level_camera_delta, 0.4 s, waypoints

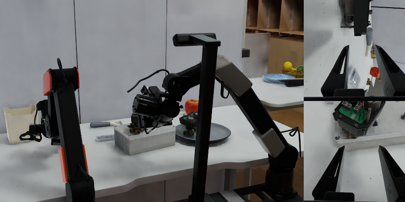R -15 406 1189, -35 51 79, 92 2 40, 47. L -321 479 1321, 3 38 93, 4 -93 37, 36. Camera 528, 0 26 96, 100 0 0

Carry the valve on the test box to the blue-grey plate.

R484508508498503499516 L500500500500500500501
